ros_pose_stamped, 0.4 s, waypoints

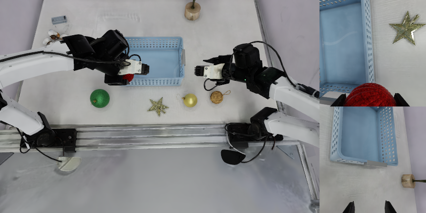R 230 -209 154, 56 59 -58, 74 -3 68, 35. L 196 86 163, 22 -37 -90, -96 8 -26, 57. Camera -222 -19 876, 38 -1 -93, -3 -100 0
right_pose: {position: {x: 0.2304, y: -0.2091, z: 0.1541}, orientation: {x: 0.555, y: 0.694, z: 0.457, w: 0.038}}
right_gripper: {position: 0.0351}
left_pose: {position: {x: 0.1959, y: 0.0862, z: 0.1627}, orientation: {x: 0.643, y: -0.733, z: 0.217, w: 0.043}}
left_gripper: {position: 0.0573}

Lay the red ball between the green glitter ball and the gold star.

right_pose: {position: {x: 0.2997, y: -0.1965, z: 0.1603}, orientation: {x: 0.295, y: 0.748, z: 0.591, w: 0.060}}
left_pose: {position: {x: 0.1537, y: 0.0944, z: 0.1152}, orientation: {x: 0.649, y: -0.721, z: 0.239, w: 0.024}}
left_gripper: {position: 0.0510}
